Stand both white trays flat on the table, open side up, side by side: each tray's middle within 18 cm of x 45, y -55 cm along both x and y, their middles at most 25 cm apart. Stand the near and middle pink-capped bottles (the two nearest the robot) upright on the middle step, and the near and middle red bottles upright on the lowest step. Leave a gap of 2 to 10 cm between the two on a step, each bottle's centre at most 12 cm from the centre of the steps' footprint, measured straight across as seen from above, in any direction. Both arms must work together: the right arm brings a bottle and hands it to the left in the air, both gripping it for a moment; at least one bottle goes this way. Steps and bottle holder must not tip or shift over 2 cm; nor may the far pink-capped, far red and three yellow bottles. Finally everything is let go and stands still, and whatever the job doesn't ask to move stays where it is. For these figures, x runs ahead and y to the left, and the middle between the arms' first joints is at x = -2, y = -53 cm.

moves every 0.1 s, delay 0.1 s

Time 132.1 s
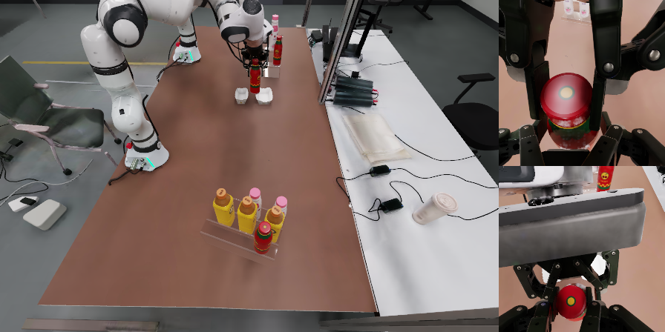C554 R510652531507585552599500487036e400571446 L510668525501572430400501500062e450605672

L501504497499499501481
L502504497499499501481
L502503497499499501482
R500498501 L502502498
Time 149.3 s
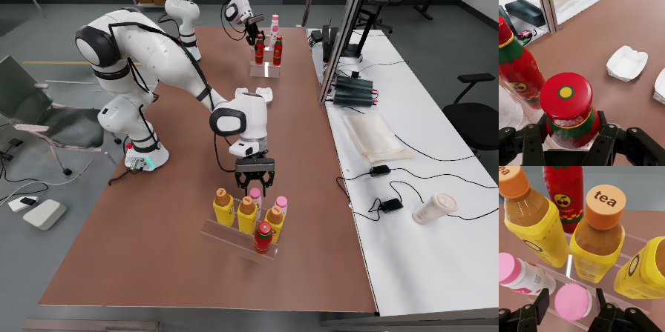C554 R509680347504585447400500493062e406573420 L521684637543571444421500439058e419579730

hold
R499499500500500500460 L499500499499501500524
R499499500500500500460 L499500499499501500524
R499499500500500500460 L499500499499501500524
R500499500500500500460 L499500499499501500516
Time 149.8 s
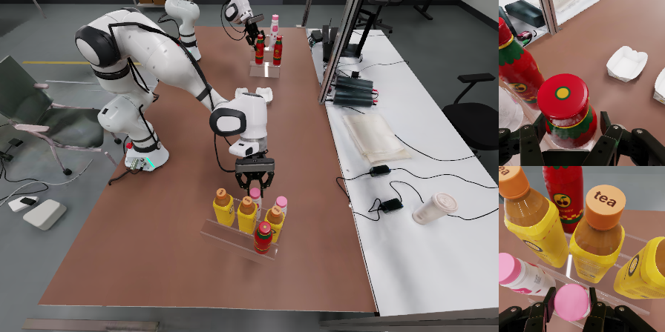C554 R509680347504585447400500493043e406573420 L521684637543571444420501439071e419579730

R500499500500500500460 L498502499
R500499500500500500460 L498502500
R500499500500500500460 L498502500
L498502500
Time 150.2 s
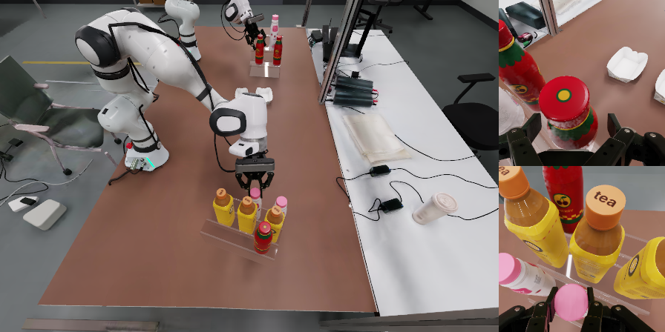C554 R509680347504585447400500493040e406573420 L521684637544571444420502440081e419580730

L498502500
L498502500
L498502500
L498502500
L498502500
L498502501
L499502501
L499502502
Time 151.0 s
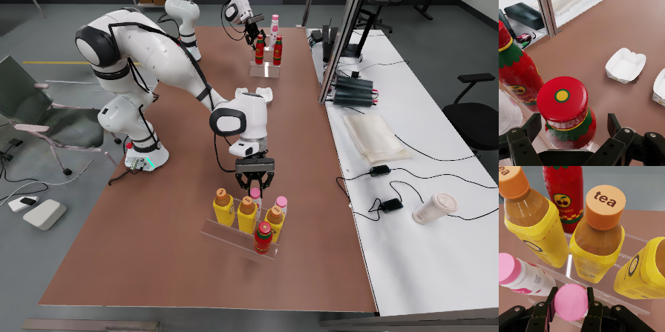C554 R509680347504585447400500493040e406573420 L521684636543570443420500440081e419580731

R501488503 L494495508
R502477506 L490487514
R504463512 L486480518
R506451518 L483476521
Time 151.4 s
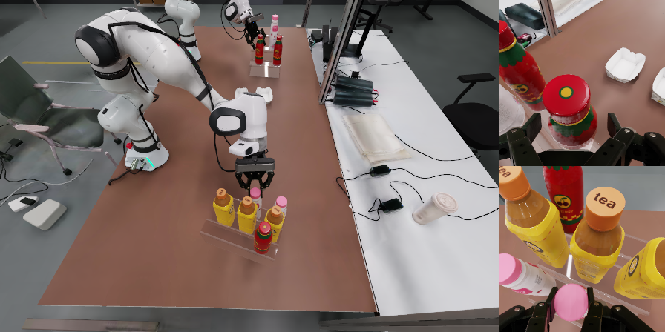C554 R509679347504585447400500493040e405572421 L520682638543570443420501440081e417580733

R505455519 L484482516
R508451527 L479478519
R509449532502499502490 L474472521
R508461527503499502490 L475472520
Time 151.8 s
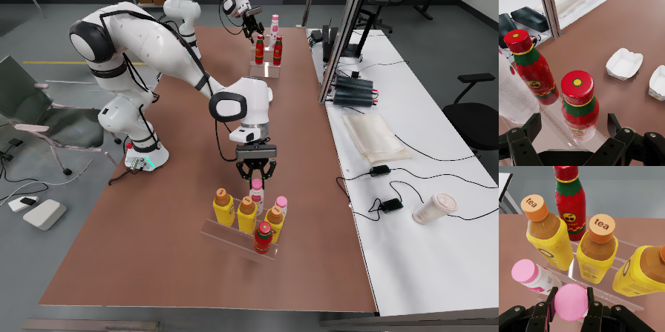C554 R510666351504583445400501494040e401571423 L517675645543570444420502441081e407579738

R506473521503499502490 L478476518499498502500
R504486514504498501490 L482484512498498503500
R502495509504499502490 L484491505498498504500
R501497508504499502490 L486494500499499504500
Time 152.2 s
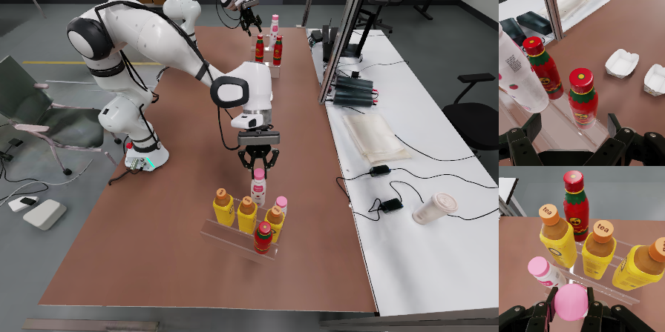C554 R512659355505583445400501494040e399570425 L513667652544570444419503441081e395580744

R501496507503499502490 L487495499499499504500
R502496507503499502490 L488496500500498503500
R502496507503499502490 L488496501500498503500
R502496507503499502490 L488497502500498504500
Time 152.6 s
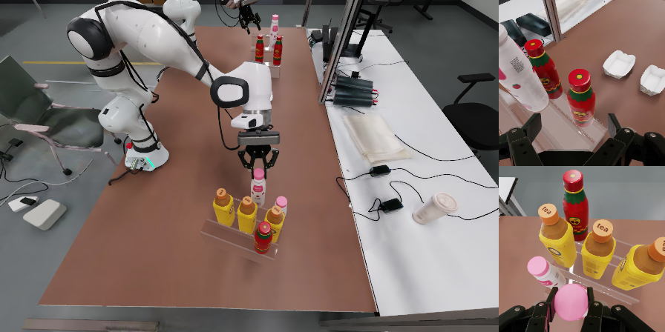C554 R512659355504583445400501494040e399570425 L511665652544569443419503441081e392581746

R502496507503498502490 L490499500500498504500
R502496507503498502490 L491501498499498504500
R503496507503499501490 L492502497499498504500
R503495506 L492504496500498504500
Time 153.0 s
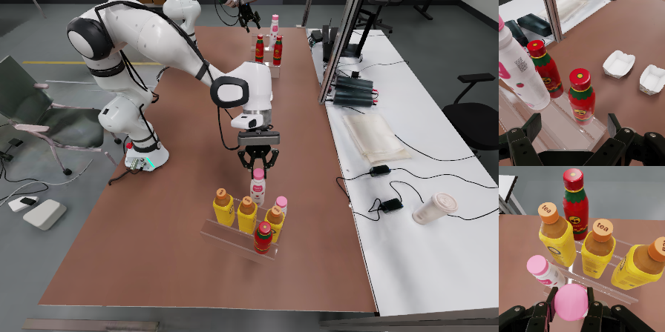C554 R512659355504584445400500493040e399570425 L510663654544569443419503441081e389581747

R503495506 L493504496500498504500
R503495506 L493504496500498504500
R502495506 L493504496500498503500
R502495506 L493504496500498503500
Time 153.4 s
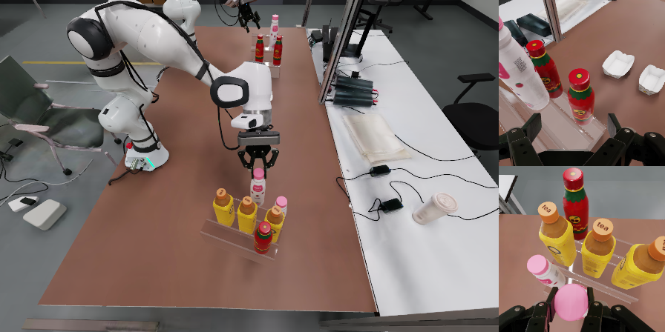C554 R512659355504584446400501493040e399570425 L510663654544569443419503441081e389582748

R502495505 L493504496500498503500
R502496504 L494504497500497504500
R502497504 L494503497500497504500
R502497504 L495503498500498503500
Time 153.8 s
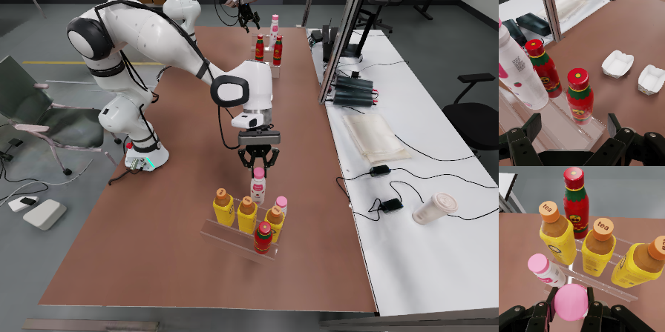C554 R512659356504584447400500493040e399570425 L510663653543570443419502441081e389582748

R501498503 L496503499
R501499503 L496504499
R501499503 L496504499
R501499503 L496504499
R501499503 L496503499
R501499502 L496503499
R501498502 L497503499
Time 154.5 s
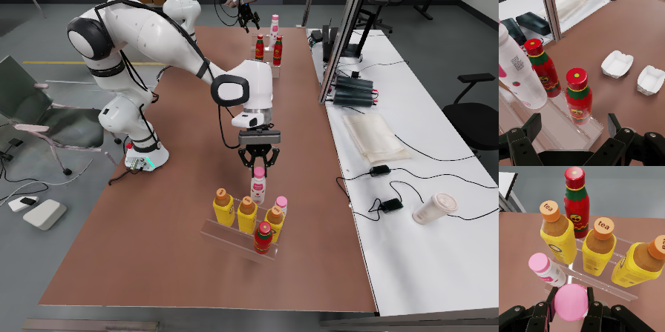C554 R512659356504585447400500493040e399570426 L509663653543570443419501441081e389581748

R501498501 L497502499
L497502499
L498502499
L498502499
L498502499
L498502499
L498502499
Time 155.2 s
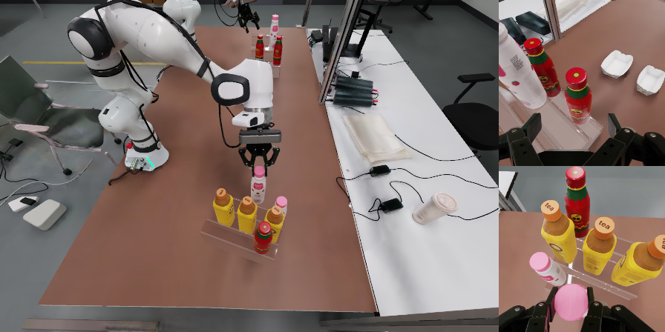C554 R512658357504585447400500493040e399570426 L509664653543570443420501441081e389581748

L498502500
L499502500
hold
hold
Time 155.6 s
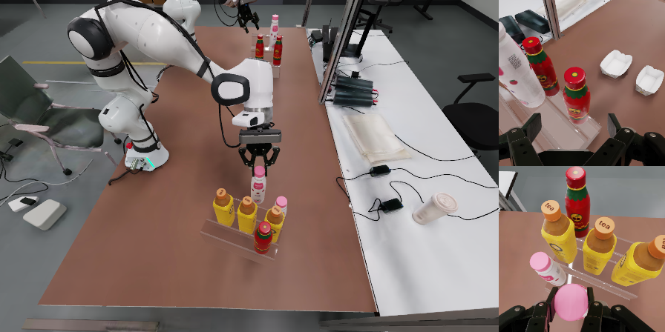C554 R512658357504585447400500493040e399570426 L508664653542570443420500440081e388581747

hold
R507499513500493500490 L495497494501501500500
R514498526500487500490 L489493487
R513498525500488500490 L490493487
R516497532500485499490 L486491483500502500500
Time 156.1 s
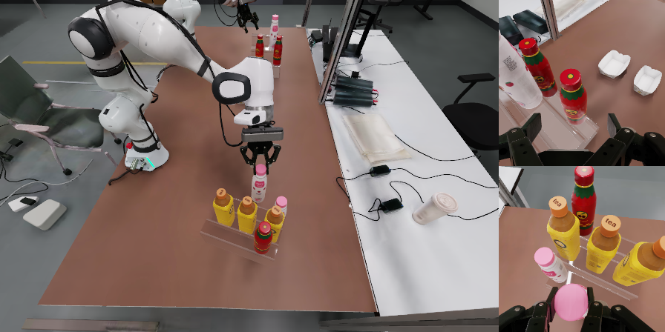C554 R514658360506585448401498486040e399570426 L507663650542571443419500441081e388581747

R516496536500483498490 L484489481500503500500
R514496534500483498490 L484489481500503500500
R512496539501482498490 L482486478500504500500
R511496542501480498490 L480484475499504500500
